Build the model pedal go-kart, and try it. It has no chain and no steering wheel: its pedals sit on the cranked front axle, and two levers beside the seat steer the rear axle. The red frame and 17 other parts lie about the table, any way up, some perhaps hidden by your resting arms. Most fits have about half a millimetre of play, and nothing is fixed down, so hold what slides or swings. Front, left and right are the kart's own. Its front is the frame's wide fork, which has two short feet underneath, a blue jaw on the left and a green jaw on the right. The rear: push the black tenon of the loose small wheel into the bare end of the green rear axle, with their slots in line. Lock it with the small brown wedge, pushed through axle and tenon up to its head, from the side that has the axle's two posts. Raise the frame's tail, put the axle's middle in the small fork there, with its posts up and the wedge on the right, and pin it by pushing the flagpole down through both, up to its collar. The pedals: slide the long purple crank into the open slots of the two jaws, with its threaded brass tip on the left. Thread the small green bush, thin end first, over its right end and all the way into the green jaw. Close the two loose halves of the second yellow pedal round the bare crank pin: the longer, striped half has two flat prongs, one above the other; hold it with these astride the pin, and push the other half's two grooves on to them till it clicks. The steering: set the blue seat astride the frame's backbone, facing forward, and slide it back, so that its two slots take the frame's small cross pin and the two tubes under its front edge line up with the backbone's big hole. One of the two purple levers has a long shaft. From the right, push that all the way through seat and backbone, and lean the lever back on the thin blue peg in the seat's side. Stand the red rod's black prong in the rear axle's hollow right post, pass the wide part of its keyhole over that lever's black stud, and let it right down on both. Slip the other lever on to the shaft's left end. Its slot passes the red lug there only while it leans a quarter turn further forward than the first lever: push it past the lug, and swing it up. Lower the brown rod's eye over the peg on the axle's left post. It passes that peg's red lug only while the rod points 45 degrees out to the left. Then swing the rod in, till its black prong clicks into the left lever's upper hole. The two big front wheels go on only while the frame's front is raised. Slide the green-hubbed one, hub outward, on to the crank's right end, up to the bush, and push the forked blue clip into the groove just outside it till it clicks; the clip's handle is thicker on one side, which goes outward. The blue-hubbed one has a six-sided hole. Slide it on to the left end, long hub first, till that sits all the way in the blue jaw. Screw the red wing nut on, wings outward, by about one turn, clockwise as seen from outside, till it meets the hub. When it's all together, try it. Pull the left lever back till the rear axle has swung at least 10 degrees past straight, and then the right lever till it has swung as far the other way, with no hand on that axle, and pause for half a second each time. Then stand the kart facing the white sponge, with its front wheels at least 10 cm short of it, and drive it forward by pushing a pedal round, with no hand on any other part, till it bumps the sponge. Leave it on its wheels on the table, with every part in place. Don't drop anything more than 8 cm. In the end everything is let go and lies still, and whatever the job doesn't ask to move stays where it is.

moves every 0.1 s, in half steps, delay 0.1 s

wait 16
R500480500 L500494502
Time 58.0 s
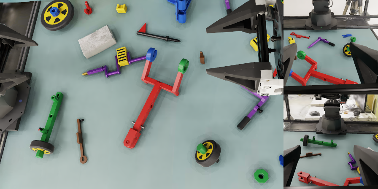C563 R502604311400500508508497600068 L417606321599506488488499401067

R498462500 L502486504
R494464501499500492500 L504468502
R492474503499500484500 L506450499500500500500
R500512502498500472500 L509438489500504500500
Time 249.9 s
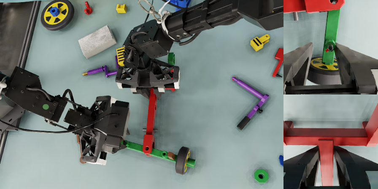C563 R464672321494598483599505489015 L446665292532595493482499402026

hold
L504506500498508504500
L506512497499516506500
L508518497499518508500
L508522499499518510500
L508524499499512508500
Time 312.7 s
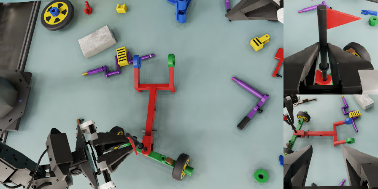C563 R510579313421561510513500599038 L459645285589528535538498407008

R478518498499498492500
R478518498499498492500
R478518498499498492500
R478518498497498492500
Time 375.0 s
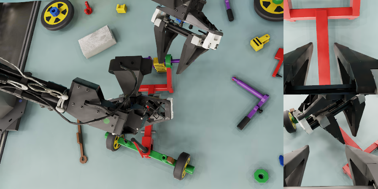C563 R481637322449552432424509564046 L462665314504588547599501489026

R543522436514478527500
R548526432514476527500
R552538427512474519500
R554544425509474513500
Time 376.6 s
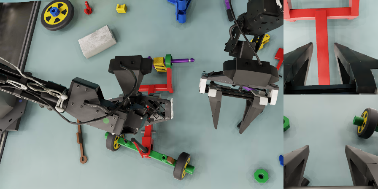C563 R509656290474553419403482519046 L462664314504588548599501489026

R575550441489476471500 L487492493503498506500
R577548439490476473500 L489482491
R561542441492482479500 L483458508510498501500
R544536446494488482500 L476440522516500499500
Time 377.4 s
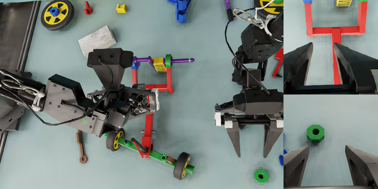C563 R519665278492552415400493505046 L456653319505580559600500491026

R527512486495498488500 L479528532512500503500
R527512486495498488500 L480530528510500501500
R527510486495496488500 L482528526508498501500
R527510486495496488500 L484524521506498501500
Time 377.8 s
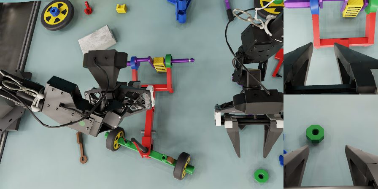C563 R519665278492552415400493505046 L454655323507576564599500490026

R527512488497496488500 L488522521
R527512488497496488500 L490522521
R527512486495496488500 L492522523
R527510486495496488500 L492524525
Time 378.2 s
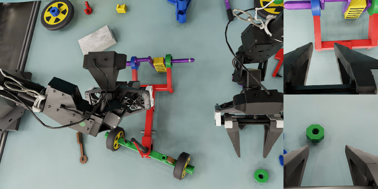C563 R519666278492552415400493505046 L453657324508575565599499489026

R527510486495496488500 L490524525502496504500
R527510486495496488500 L490522521503496506500
R527510486495496488500 L489520517503496506500
R527510486495496488500 L489518513503498506500
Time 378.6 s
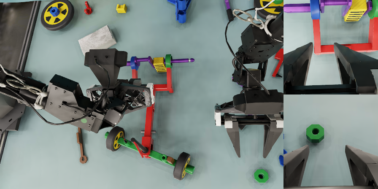C563 R519666278492552415400493505046 L453658326508575565599499489026

R527510486495496486500 L489518513503498506500
R521506490497496490500 L487518513503496506500
R515504493497498494500 L487518513503498506500
R512504495 L487518513503498506500
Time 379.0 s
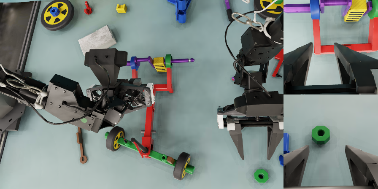C563 R521666277495551414400496504046 L453658326508576565599499489026

R510504495 L489518513503496506500
R510504495 L489516513503496506500
R510504495 L489518513503496506500
R510502495 L489518513503496506500
R510502495 L489518513503496506500
R510504495 L489518513503496506500
R510504495 L489518513503496506500
R510504495 L491516511
R510502495 L493514507
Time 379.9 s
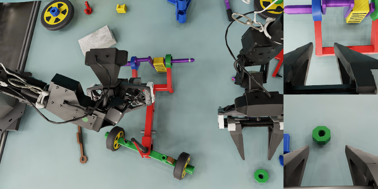C563 R521667277495551414400497504046 L453659327507575565599500490026

R510504495 L494508503
R508502497 L496504500
R508502497 L498504500
R508502497
R508502497
R506502497
R506502497 L498504500
R506502497 L498502500
R508502497
R506502497
R506502497
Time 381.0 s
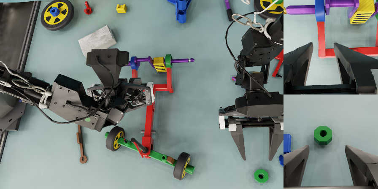C563 R522667277495550414400498504046 L452660328505575566600501490026

R504502498
R506500497
R506500497
R504500498
R504500498
R504500498
R504500500
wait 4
R501506492500500498500 L499508506
R503510484 L497516514502498500500
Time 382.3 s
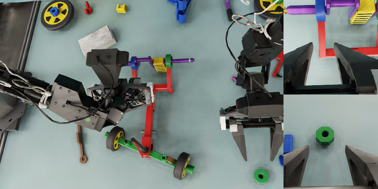C563 R522667276496550414400498504046 L452660328505575566600501490026

R503508486 L499514512
R501508486498500498500 L497516514
R499508486 L497516514500498500500
R501510486 L497518514500496500500
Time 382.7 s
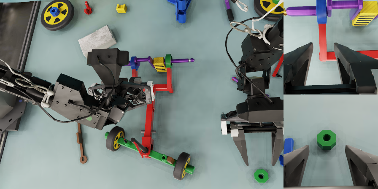C563 R523668274497549413400500503046 L452662329505575566600501491026

R501510486 L499518514
R501508488 L499516514
R499508488 L499514514
R499508488 L499516514
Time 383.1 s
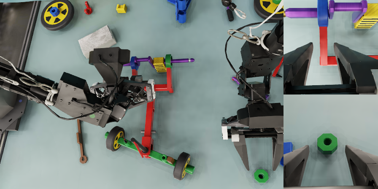C563 R523669272497549413400500503046 L452664331505575566600501493026

R499506492 L499512510
R500504496 L501508506
L498506502
L498504502
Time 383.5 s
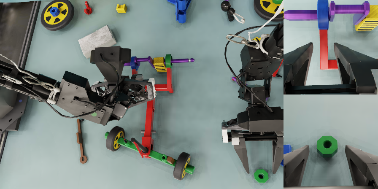C563 R523670270497549413400500504046 L452665332504575566600501493026

hold
hold
L500504502
hold
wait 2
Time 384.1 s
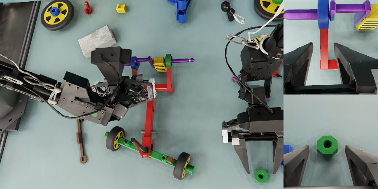C563 R523670270497549413400500504046 L452666333504575566600501493026

R500502496 L500504504
R497504494 L499506508
R499504492 L501508508
R499504490 L501510510
R499504490 L499510508
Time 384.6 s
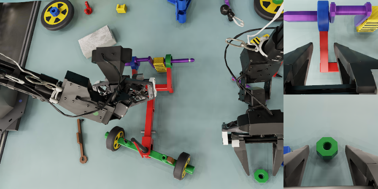C563 R523671269497549413400500504046 L452667334504575566600501493026

R499504492 L499508506
R499504492 L499508506
R501504492 L499506506
R500502496 L499504506
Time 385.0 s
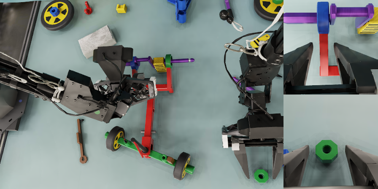C563 R522672268497549413400500504046 L452668335504575566600501493026

hold
hold
hold
R500500500500500500469 L498502500500500502474
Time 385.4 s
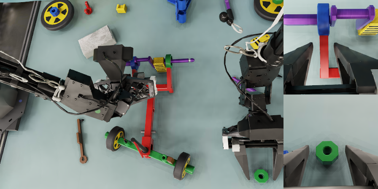C563 R523672267497549413400500503046 L452668335504575566600501493026

R498500500500500500469 L500502500500500502474
R498500500500500500482 L500500500500500500486
R500500500500500500490 L500500500500500500491
R500500500500500500490 L500500500500500500491
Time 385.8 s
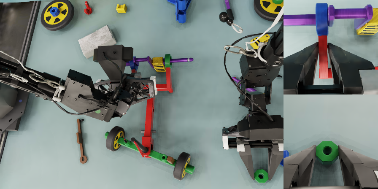C563 R523672267497549413400500504027 L452669335504575567600501493010

R500500500500500500490 L500502500500500500491
R498492500
R498482500
R500468502502496502490
R500460504504492504490
R505466516517482507490
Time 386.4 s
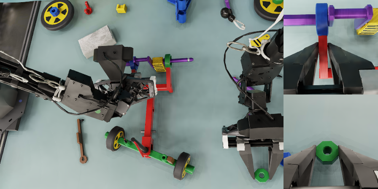C563 R523669267498550413400501503027 L452669335504575567600501493010

R506474528525474512490
R497486540533472515490
R492492547536472517490
R483494554538474517490
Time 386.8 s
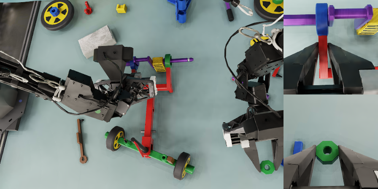C563 R526666272508562422401498488027 L452669335504574567600501493010

R477494556540476519490
R473492561540480519490
R469490563542482520490
R470490569542482518490
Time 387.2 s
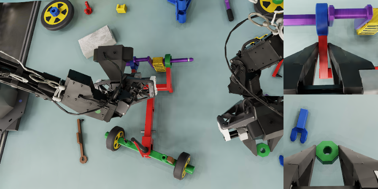C563 R524665282512579440404494473027 L452669335504574567600501493010

R474492570542482518490
R476494572543484514490
R478494574543484514490
R478494576543484512490
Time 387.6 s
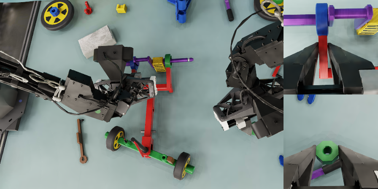C563 R523666294511592463408496462027 L452669335504574567600501493010

R481494578545482512490
R481494578543482510490
R481492578543482510490
R481492578543480510490
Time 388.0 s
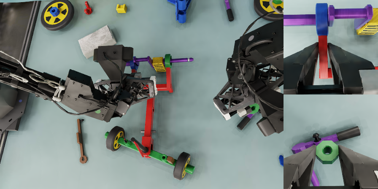C563 R523666307511599489412505452027 L452669335504574567600501493010

R480490576543478510490
R482490574543478508490
R486492573541476507490
R488494569540474503490
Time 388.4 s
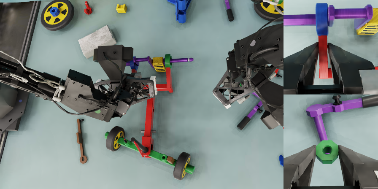C563 R522666320508598516418516444027 L452669335504574567600501493010

R488492565540474503490
R485494561538470501490
R485494558536468501490
R482494552534468499490
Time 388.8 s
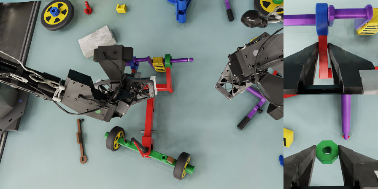C563 R521665331503592539427529438027 L452669335504574567600501493010

R480494548534466499490
R475494540532464499490
R475494534530462497490
R470492529528460498490
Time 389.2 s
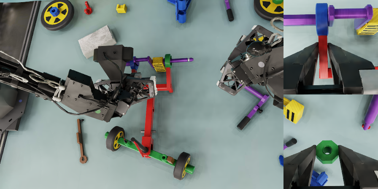C563 R519664339495582556440543432027 L452669335504574567600501493010

R468492525528458498490
R465494515526458498490
R465496509524456498490
R462498501520456498490
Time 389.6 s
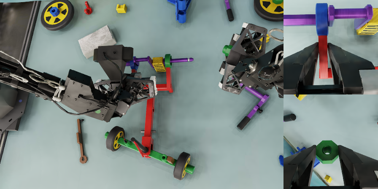C563 R514663343482573566458555428027 L452669335504574567600501493010

R462500497518454498490
R461502489518454496490
R465502485516456497490
R462502483512462497490
